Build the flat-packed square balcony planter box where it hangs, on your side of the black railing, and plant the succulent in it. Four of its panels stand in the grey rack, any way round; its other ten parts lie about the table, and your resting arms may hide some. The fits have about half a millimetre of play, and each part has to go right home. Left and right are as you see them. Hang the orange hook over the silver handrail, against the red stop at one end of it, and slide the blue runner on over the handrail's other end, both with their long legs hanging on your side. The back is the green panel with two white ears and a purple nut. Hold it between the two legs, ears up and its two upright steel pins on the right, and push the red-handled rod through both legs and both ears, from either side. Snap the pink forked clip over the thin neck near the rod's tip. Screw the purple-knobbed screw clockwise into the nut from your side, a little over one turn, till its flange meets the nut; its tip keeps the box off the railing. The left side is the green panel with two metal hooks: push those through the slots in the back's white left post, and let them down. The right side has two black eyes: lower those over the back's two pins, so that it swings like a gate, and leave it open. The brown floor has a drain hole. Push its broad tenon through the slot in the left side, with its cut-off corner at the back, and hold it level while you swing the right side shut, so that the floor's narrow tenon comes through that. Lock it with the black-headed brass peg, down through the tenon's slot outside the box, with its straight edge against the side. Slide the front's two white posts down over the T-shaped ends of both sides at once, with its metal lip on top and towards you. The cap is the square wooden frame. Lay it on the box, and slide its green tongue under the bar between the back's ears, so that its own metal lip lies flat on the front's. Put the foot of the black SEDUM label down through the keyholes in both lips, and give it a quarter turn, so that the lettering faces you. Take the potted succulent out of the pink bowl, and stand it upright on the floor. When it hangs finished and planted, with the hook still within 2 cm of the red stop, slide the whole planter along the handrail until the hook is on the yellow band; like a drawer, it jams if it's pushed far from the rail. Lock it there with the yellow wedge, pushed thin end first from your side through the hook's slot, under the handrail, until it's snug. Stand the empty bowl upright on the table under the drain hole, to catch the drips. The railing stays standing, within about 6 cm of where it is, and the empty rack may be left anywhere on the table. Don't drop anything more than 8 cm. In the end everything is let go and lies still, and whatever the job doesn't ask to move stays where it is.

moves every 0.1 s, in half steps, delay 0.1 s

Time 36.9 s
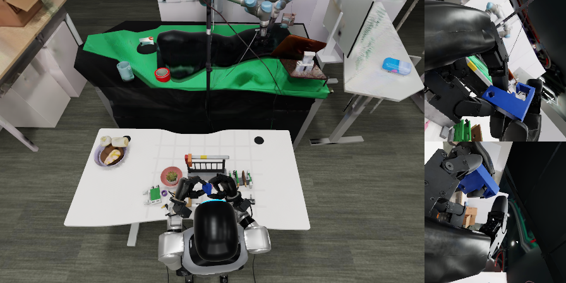C555 R503709344411468467502426567052e550737301 L494719348597522514491579440021e466737284

R500500500500500500505
R511504504
R525510509
R523508509
R523508511
R521508510
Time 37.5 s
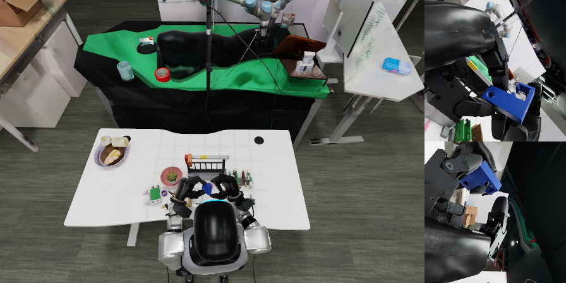C555 R506710345411468467502425566053e551736301 L494719348596522514491579440021e466737284

R523508509
R521506510
R518506508
R518506508
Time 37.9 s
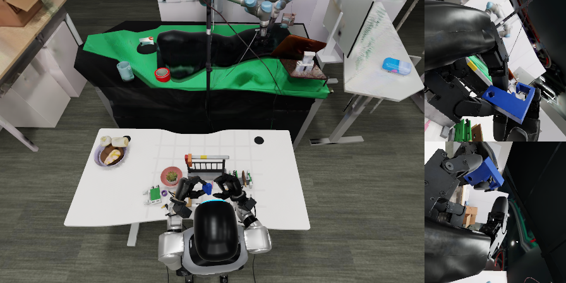C555 R509711346411468467502425567053e552736301 L494719348596522514491579440021e466737284

R518506508
R516504509
R510502508
R505502505
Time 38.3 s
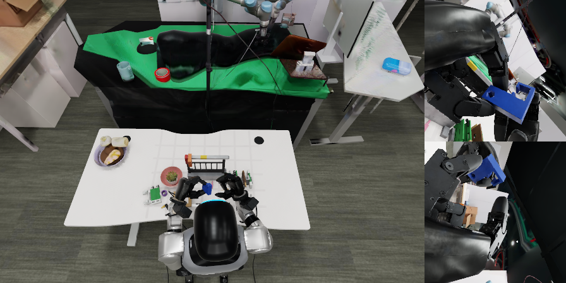C555 R511712347411468467502425567053e553736302 L494719348596522514491579440021e466737284

R505502503
R503500503
R503500503
hold
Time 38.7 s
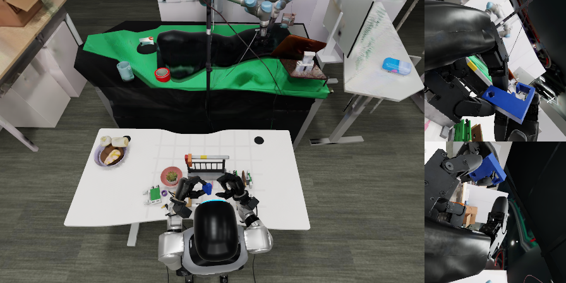C555 R511712347411468467502425567053e553736302 L494719348596522514491579440021e466737284

hold
hold
hold
R498508509497504486506 L475518500489492496490
R493516516496506474506 L452536499480486494490
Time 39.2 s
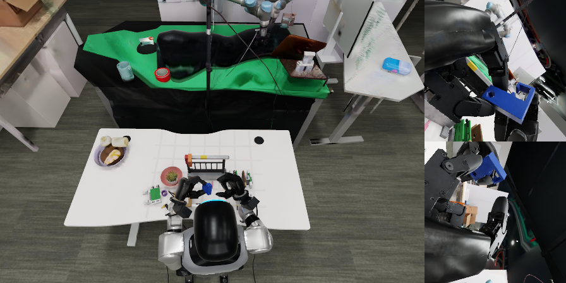C555 R512713347411468468502426567053e553736302 L493719348597522515492579439021e465737284

R491514514496506474505 L454534498482486494490
R489516515498506472505 L456536504480484492490
R490518521496508466505 L455544508475482491490
R489522525495510460505 L458552514471478488490
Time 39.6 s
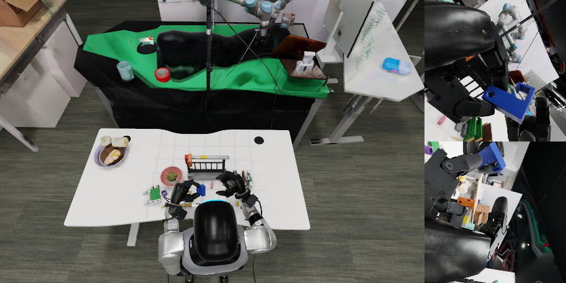C555 R511716351405485473491429570053e557734303 L485727347596519521502570428021e465737280

R487522525494510458505 L464556521469476489490
R491514516496506474505e515490505 L479538515478484493490e499500494
R492514518496506474505 L488538521478484495490
R497508513498506484505e507494504 L497526513485490497490e496500499
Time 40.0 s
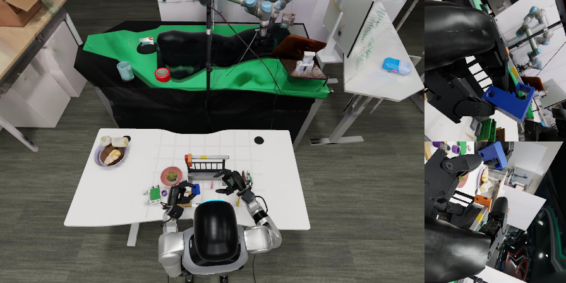C555 R509718354403501476481434573053e561732304 L481733350594517529514559421021e465737278

R493512516498506474505 L499538521480488494490
R496508511500506482505e509494504 L501526514487492497490e499500502
R497502507502504489505e505496503 L500518508491494498490e492500500
R496506511498506484505 L513524520487492497490
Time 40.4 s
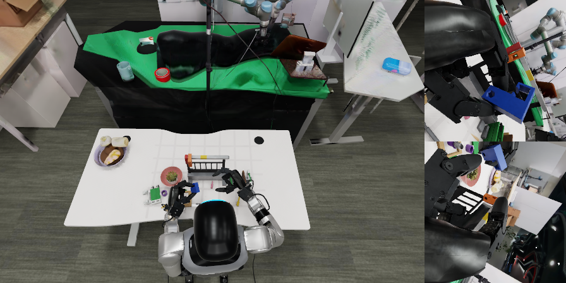C555 R508720356403513479475438574054e562730305 L480738353592517534521551417021e465737279

R496506511498504484505e508494506 L510520518487494497490e500502508
R494512518498506474505 L515534529480488494490
R497508513500506484505e506494507 L513524520487492499490e501502512
R498504509500504490505e503496503 L507516513492494500490e494500508
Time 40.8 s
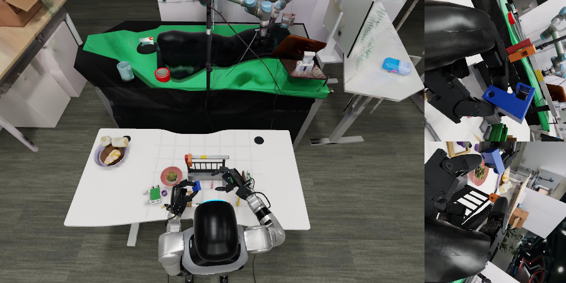C555 R507722358405522480471442576054e564729306 L482742356591517538528543414021e465737280

R496508511498506484505 L520522522487494499490
R498506511501504485505e506494507 L518516523491494496490e504502518
R499502506502502491505e503496505 L511512514493496497490e494500512
R501498504501502498505e500498502 L506506501e482498502
